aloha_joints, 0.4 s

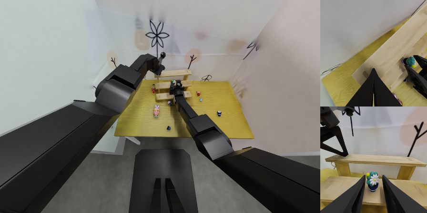R joints -25 -2 20 -47 -7 -9 -20, 721 -80 141, 99 14 2, 14 -99 4, 39. L joints 57 3 -28 27 18 -23 -50, 779 27 179, 41 -31 -86, -62 -79 -1, 0. Torso joints 20. Base. Camera 219 26 642, 50 0 -87, 0 -100 0
[0.997, 0.052, -0.486, 0.468, 0.311, -0.395, -0.870, 0.00, -0.430, -0.043, 0.347, -0.825, -0.119, -0.164, -0.346, 0.39, 0.020, 0.000, 0.000, 0.000]

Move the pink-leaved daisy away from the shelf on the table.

[0.974, 0.047, -0.487, 0.471, 0.311, -0.388, -0.880, 0.00, -0.409, -0.041, 0.347, -0.872, -0.116, -0.164, -0.317, 0.40, 0.020, 0.000, 0.000, 0.000]
